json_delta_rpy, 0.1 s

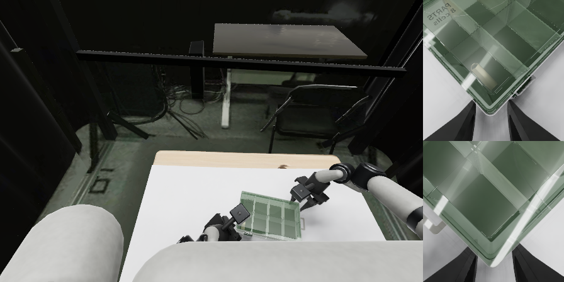R 394 -239 19, -24 40 -88, 85 52 0, 33. L 309 -25 19, 37 -60 -71, -85 -52 0, 33. Base. Camera 63 58 685, 69 -1 -72, -1 -100 1

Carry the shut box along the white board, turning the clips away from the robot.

{"right": {"position": {"x": -0.7, "y": -1.3, "z": 0.8}, "rotation": {"roll": -0.5, "pitch": -0.1, "yaw": -0.1}, "grip": 0.22}, "left": {"position": {"x": 1.4, "y": -0.2, "z": -1.1}, "rotation": {"roll": 0.5, "pitch": 0.0, "yaw": 0.0}, "grip": 0.21}}
